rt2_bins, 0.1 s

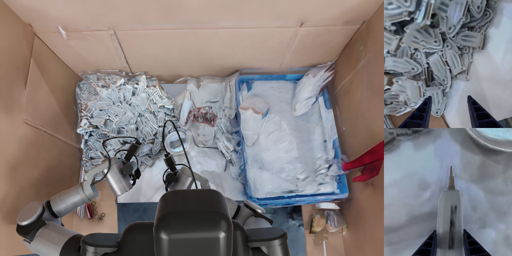R 309 44 38, 33 16 -93, 43 -90 0, 30. L 333 237 150, 35 1 -94, -45 -87 -18, 42. Camera 61 -31 1369, 34 0 -94, -3 -100 -1

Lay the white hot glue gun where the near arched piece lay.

0 129 131 126 127 127 128 255 128 128 128 128 128 128 151
